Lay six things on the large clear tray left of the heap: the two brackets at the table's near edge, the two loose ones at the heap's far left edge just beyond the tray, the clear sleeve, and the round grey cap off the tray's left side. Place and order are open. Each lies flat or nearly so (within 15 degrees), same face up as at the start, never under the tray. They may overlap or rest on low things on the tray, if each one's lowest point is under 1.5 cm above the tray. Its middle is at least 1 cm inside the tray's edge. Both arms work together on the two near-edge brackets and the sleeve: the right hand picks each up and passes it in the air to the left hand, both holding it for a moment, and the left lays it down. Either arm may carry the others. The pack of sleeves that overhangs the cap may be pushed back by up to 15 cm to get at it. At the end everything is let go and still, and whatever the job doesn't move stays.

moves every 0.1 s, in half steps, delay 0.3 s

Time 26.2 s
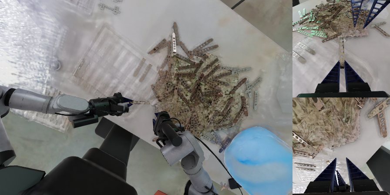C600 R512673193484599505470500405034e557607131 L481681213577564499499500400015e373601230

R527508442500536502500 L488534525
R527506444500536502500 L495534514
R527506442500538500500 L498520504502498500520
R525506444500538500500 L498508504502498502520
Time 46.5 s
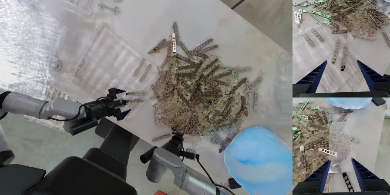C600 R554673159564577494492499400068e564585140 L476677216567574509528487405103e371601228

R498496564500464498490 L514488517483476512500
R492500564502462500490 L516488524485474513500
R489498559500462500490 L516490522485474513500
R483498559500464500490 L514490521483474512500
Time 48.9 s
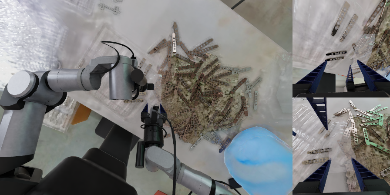C600 R509673213501577564600500498068e561586147 L490665234511598483599490504103e419600239

R474502502500480500490e501510492 L505494511491484507500e518472506
R488502501500492500490 L502518504499492506500
L503536490
L501528488
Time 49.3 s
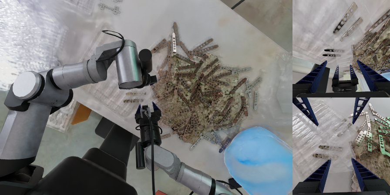C600 R499674214487577563598500520068e560585148 L492663237507596473598499520103e425597239

L499524490
L501526490
Re503510490 L499530488
Re503510490 L501524492
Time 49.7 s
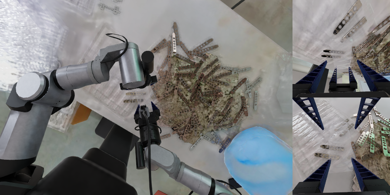C600 R498674214486577563597500522068e560586148 L493667235506596473598500522103e427597238

L501520494e498498502
L498518496e498498502
L496514500
L498514498
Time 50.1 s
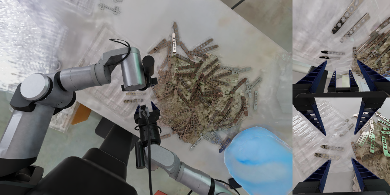C600 R498674214486577563597500522068e560587147 L493672233506596473598500521103e427599237

L498516496
L500514496
L500510500500500500460
L498506502500498500460
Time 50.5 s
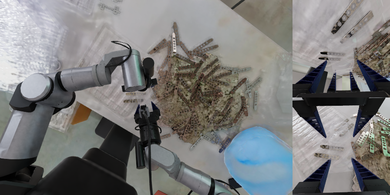C600 R498674214486577563597500522068e560587147 L493674232506596473598500522103e427599237

L498504502500498500460
L498502502500498500460
L498502502500500500460
L498502502500500500460
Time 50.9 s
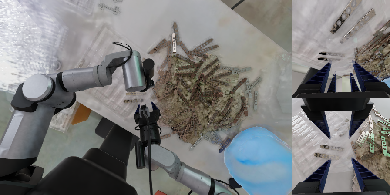C600 R499674214486577563597500522068e560588147 L494675231506596473598500522069e427600237

L498502502500500500460
hold
hold
hold
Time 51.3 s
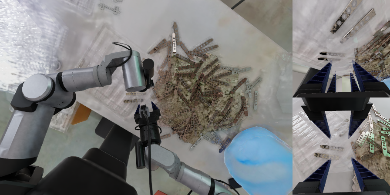C600 R499674214486577563597499522068e560588147 L493675231506596473598500522067e427600237

hold
R500500500500500502537
R500500500500500502537
R502500500500500500531
R500500500500500500510
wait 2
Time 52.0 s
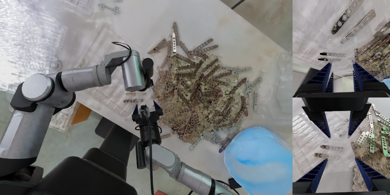C600 R499674214485577563597500522098e561587147 L493676232506596473598500522067e427600237

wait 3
R503476488
R506450476
R526446478 L494502518
R546454478 L489504535
R554464481 L488502539
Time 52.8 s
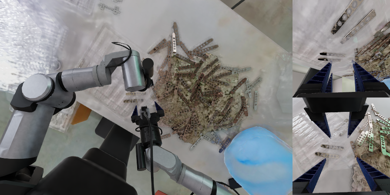C600 R499671212486577562598500522103e562585145 L493676232506596473598500522067e427600237

R556476483 L477500534500506500490
R566486486e516466435 L463502527500514500490
R574490487e512468433 L455504526500516500490
R563492492 L443506513498522500490
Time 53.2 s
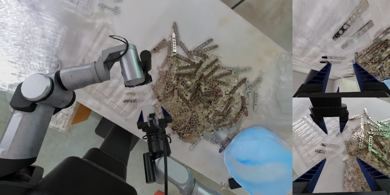C600 R508662208485576563597501522103e567575135 L491676237505596473598500520067e426599237

R551494495 L429506504500528500490
R533496495 L448506497500522500490
R516498497 L450504497500524500490
L438504498498530500490
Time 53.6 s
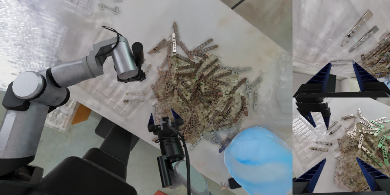C600 R521660206485576563597501523103e569568124 L481677242502596473600500506067e421599239

L448506499498520502490
L448506497500520502490
L436504496500530500490
L446504499500522500490
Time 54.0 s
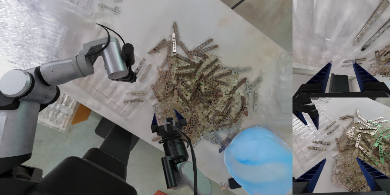C600 R523660205485577563597500522103e569567122 L469678242497596473599500488067e413598240

L456510498500520500490
L452516500500528500490
L460530498500518500490e482498500
L478538498e490504497
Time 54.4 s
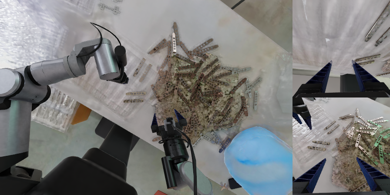C600 R524660205485577563597500522103e569566122 L459679241492596474596500472067e407598241

L488540499
L494540501
L498524500500500500531
L498508500500500500531
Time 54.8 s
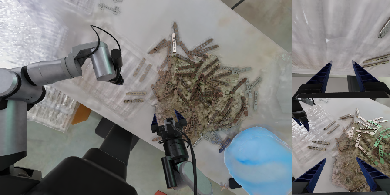C600 R524660205485577563597500522103e569566122 L453685241490596475593500462067e403598241

L500502500500500500526
L500502500500500500507
hold
hold
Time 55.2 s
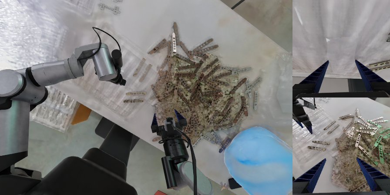C600 R524660205485577563597500522103e569566122 L452689241490596475593500462094e404600240

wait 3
L500472500
L500442500
L495426506500508500500
L485428509500514502500
L487454507500510500500
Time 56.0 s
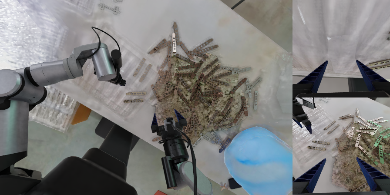C600 R524660205485577563597500522103e569566122 L451686241489596475593501463097e403599240

L487474507498520502500
L479480506497532506500
L475480512497536506500
L471484513497538506500e509468509
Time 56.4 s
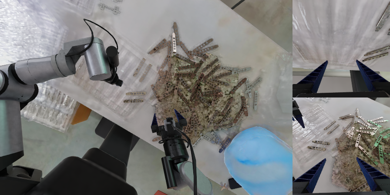C600 R524660205485577563597500522103e569566122 L449675243486596475589501455097e401593243

L466486515499538508500e507466511
L464486519499536508500
L464486515497536506500
L464486515499538506500
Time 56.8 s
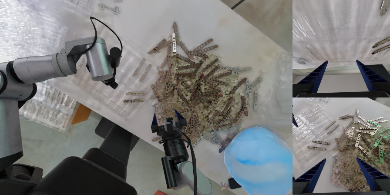C600 R524660205485577563597500522103e569566122 L443672245476595478574503433097e403589244

L466486515499538506500e499470506
L465486513497538508500e499466506
L464486517497538508483
L466486515497538506483
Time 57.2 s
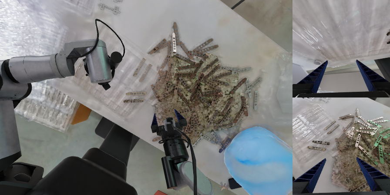C600 R524660205485577563597500522103e569566122 L436669248467593485553505415097e402586245

L464486515499536506490
L465486513499538506500
L465486513497538508500e492464503
L467486513497538508500e492460503
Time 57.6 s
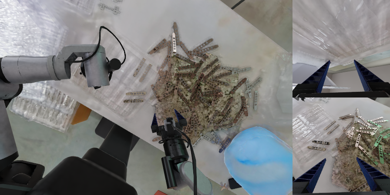C600 R524660205485577563597500522103e569566122 L428667251459591494527505404081e401580245

L466486515499538506500
L467488513497538506500
L467488513497538506500
L471488511499534506500
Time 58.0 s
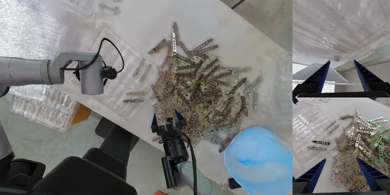C600 R524660205485577563597500522103e569566122 L421664255455589504499505400081e398575245

L479492506500522504500
L484492505498518504500e494476499
L485492507498518502500e494472497
L485492507500516502500
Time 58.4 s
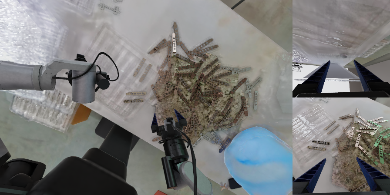C600 R524660205485577563597500522103e569566122 L415663257453587515475503403081e394572245

L487494505500514502500
L492496503500512502500
L492496503500510502500
L492496503498512502500
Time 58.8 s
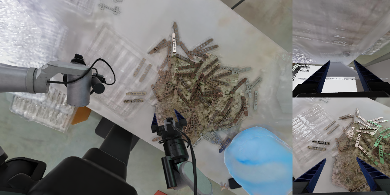C600 R524660205485577563597500522103e569566122 L411661259454586519463501407081e392568244

L492496503500512502500
L496496502500506500500
Le502488500
Le504490500
